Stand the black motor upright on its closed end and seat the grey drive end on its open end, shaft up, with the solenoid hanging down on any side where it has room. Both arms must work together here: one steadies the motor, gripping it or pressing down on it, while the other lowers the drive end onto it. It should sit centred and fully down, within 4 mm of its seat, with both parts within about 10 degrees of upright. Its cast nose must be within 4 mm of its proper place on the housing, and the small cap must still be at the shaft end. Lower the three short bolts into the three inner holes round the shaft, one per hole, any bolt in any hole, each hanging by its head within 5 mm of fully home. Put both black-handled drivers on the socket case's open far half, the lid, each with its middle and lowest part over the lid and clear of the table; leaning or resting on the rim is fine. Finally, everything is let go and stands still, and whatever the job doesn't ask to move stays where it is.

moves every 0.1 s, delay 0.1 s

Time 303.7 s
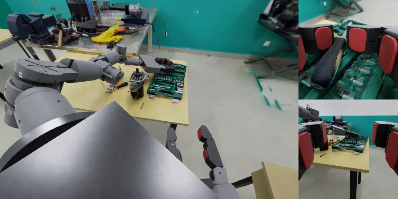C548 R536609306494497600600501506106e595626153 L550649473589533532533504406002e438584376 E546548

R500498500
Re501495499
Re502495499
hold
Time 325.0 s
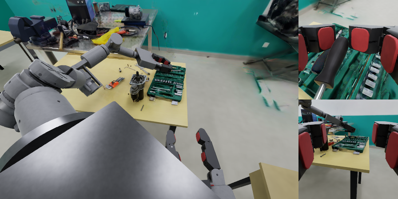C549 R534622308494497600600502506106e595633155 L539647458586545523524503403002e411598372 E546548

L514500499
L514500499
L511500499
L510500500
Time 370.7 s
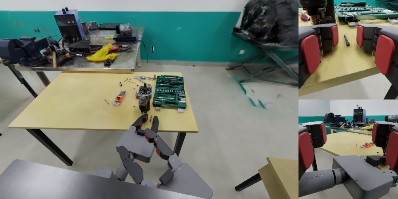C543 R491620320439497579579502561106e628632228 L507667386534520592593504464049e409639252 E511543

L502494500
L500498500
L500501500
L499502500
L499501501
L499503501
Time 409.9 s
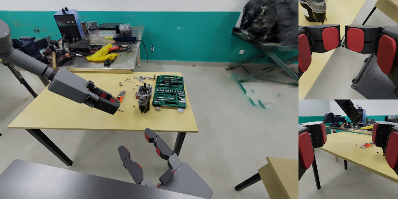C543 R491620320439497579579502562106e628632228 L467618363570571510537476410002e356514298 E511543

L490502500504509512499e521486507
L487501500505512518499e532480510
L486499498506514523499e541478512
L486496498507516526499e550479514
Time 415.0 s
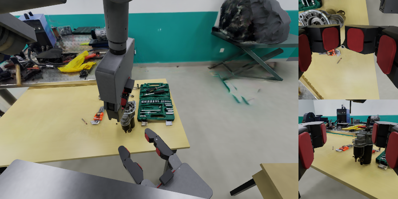C543 R485617316438497578578502563106e623629226 L467601341484598514479510403002e422504306 E511543

B520503489
B520502489
B520502489
B520502490
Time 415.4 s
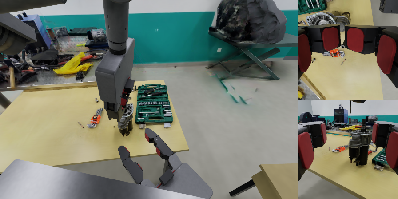C543 R487618316439497579579502561106e623629224 L469602341484598514477510403002e423505307 E511543

B521502490
B521502489
B521502489
B521502489
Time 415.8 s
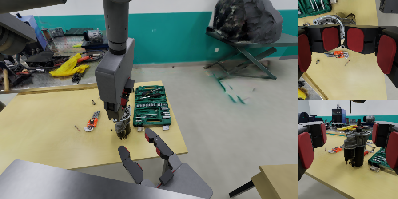C543 R488620316439497579579502561106e625631224 L470604341484598514478510403002e424507307 E511543

B520502489
B520502489
B520502490
B520502490
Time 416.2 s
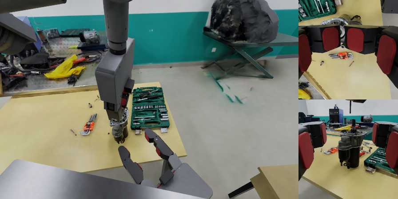C542 R487618318439497579579502561106e624630226 L469602343484598514478510403002e423505308 E511543

B515501492
B511501495
B506500497
hold
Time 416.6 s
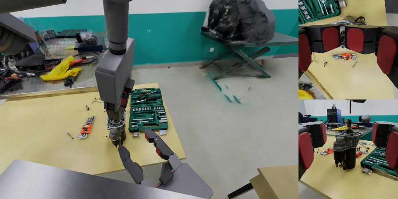C544 R488619318438497578578502562106e625631228 L470604343484598514478510403002e424507308 E512544

hold
E593535
E593535
E547512
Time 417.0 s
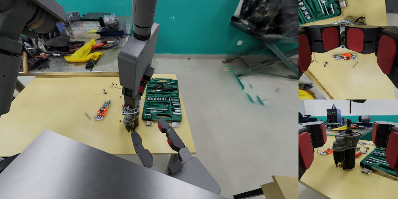C547 R499616319452497587587502548106e620627207 L485600347487598517463510408002e434503320 E521548

E509501
hold
hold
L501506500
L501510500
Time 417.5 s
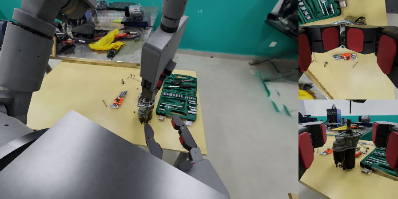C550 R514615315466497594594502534106e616627186 L505600345489598518449510415002e450503326 E529550

L501507500
L501506501
L500508501
L500508500
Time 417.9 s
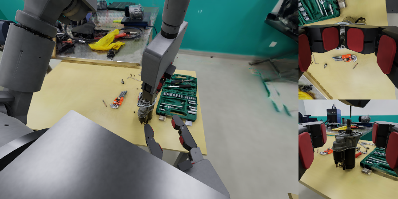C550 R514615315466497594594502534106e616627186 L505603344489598518448510415002e451504327 E529550

L501507500
L501507501
L501507501
L501505500
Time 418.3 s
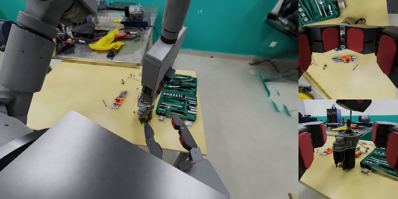C550 R514615315466497594594502534106e616627186 L505606345489598518448510415002e450505328 E529550

L501504500
L500505501
L500505501
L501504500
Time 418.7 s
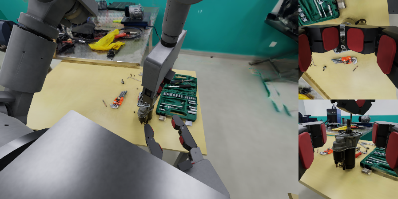C550 R514615315466497594594502534106e616627186 L505608345489598518448510415002e450505329 E529550

L501503500
L500503500
L500502500
L500502501
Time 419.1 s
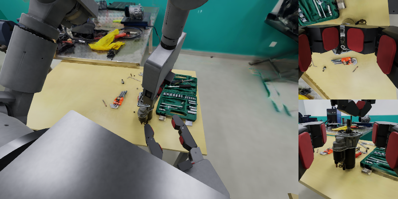C550 R514615315466497594594502534106e616627186 L505610345489598518448510415002e451506329 E529550

L501503500
L501504500
L500504500
L500504500
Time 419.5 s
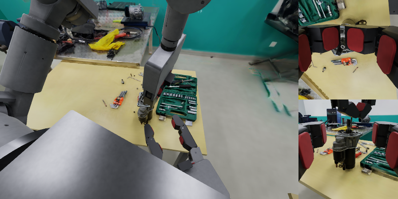C550 R514615315466497594594502534106e616627186 L505611345489598518448510415002e451506330 E529550

L500504501
L501503501
hold
hold
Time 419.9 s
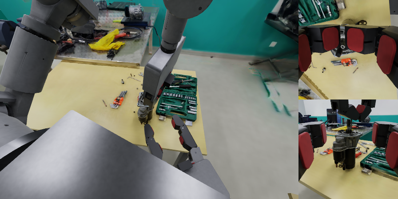C550 R514615315466497594594502534106e617626186 L505613345489598518448510415002e451507330 E529550

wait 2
R505499502500495500500
R510499505500490500500
R512500506500491499500
R512499506500491499500
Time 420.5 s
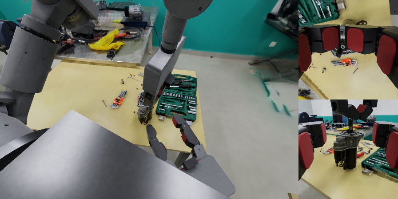C550 R517615317458497591591502542106e627622189 L505613345489598518448510415002e451507330 E529550

R513499507500489500500
R510499506500490500500
R511497507501490499500e531471513
R513498507501489499500e533464519
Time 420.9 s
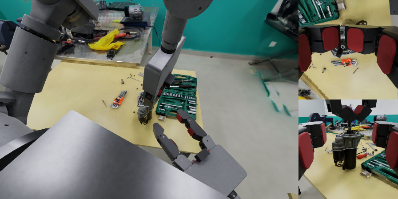C550 R521615319445497583583503555106e643610195 L506613345489598518448510415002e451507330 E529550

R510499505501490499500
R511499508501491499500
R512498509501490499500
R509498507501490499500
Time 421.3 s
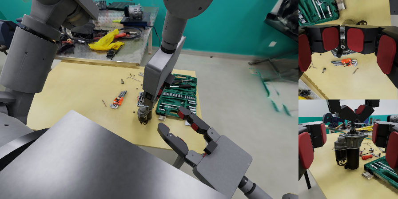C550 R525615322433497574574503568106e653595205 L506613345489598518448510415002e451507330 E529550

R509496509501490499500
R509498508501489499500
R509498508501490499500e500480518
R506498507500491500500e497490514
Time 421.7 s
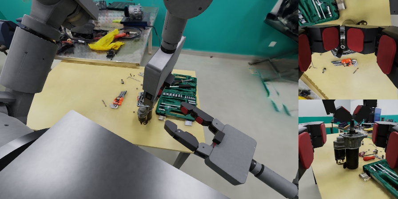C550 R530614326423497563563502577106e657580218 L506613345489598518448510415002e451507330 E529550

R506498507500492500500
R504499505500492499500
R504498505501493499500
R503499505501493500500
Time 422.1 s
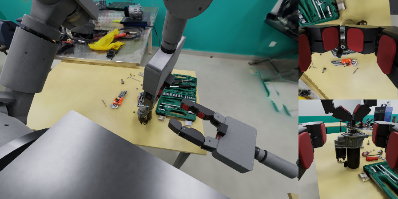C550 R533615329416498554554503584106e655576224 L506613345489598518448510415002e451507330 E529550

R503499505500494500500
R502499504500495500500
R503499504500495500500
R502499503500495500500
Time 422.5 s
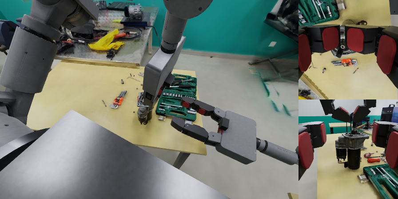C550 R534614332411498546546502589106e651577229 L506613345489598518448510415002e451507330 E529550

R502500503500496500500
R501499502500497500500
R501499502500497500500
R502500503500497500500
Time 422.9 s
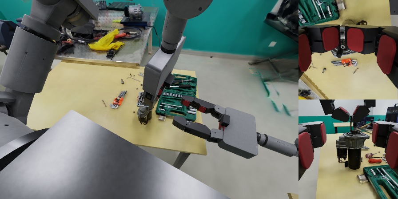C550 R535614333409498542542502591106e647577234 L506613345489598518448510415002e451507330 E529550

R502500503500497500500
R501499502500497500500
R502499502500497500500
R502499502500497500500
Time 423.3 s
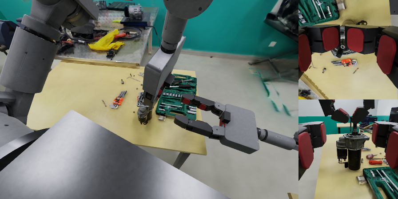C550 R536613335407497538538502593106e643578238 L506613345489598518448510415002e451507330 E529550

R501499502500497500500
R501499502500497500500
R501499502500497500500
R502500503500497500500e476504517
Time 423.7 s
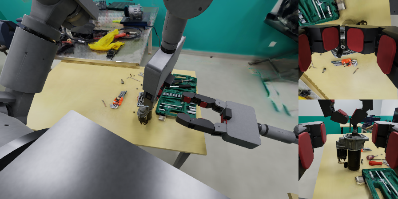C550 R537612336406497534534501594106e638578243 L506613345489598518448510415002e451507330 E529550

Re481503514
R499498500
Re494502503
Re495502503
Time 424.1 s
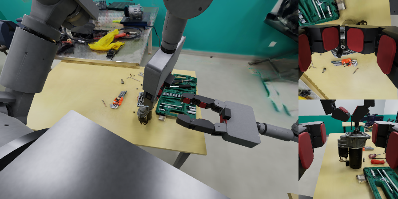C550 R537614336405498531531502595106e633579246 L506613345489598518448510415002e451507330 E529550

Re495503502
Re495503502
Re495503502
Re495503502
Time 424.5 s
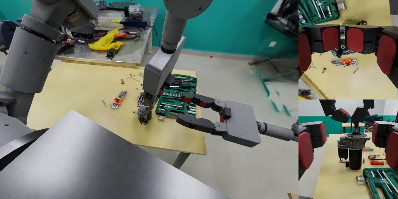C550 R537613336405497531531502595106e633579246 L506613345489598518448510415002e451507330 E529550

Re495502502
Re495502502
Re495503502
Re495503502
Re495502502
Re495502502
Re495503502
Re495503502 L500501500501500500499
Re495502502 L500503499502500500499
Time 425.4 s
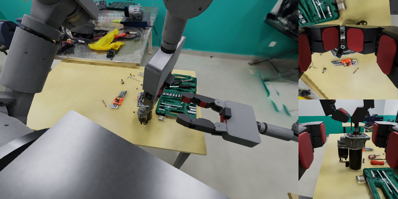C550 R537613336405498531531502595106e633579246 L506613345489598518449510415002e451507330 E529550

Re495502502 L500504500
Re495503502 L500502500
Re495503502 L500502500501500500499
Re495502502 L500503500502500500499
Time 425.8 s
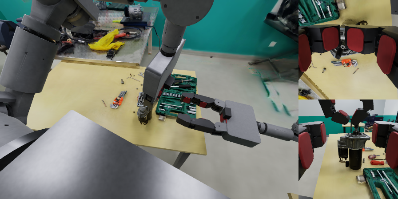C550 R537613336405498531531502595106e633579246 L505614345489597520449511415002e451507330 E529550

Re495502502 L501504500
Re495503502 L501503500
Re495503502 L500502500501500500499
Re495502502 L500503500502500500499
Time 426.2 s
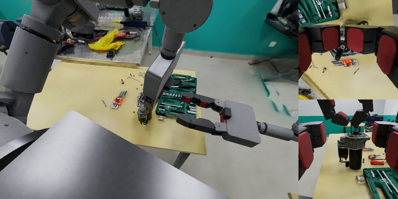C550 R537613336405498531531502595106e633579246 L506615345489597521449513415002e451507330 E529550

Re495502502 L500504500
Re495503502 L500502500
Re495503502 L501502500
Re495502502 L501504500
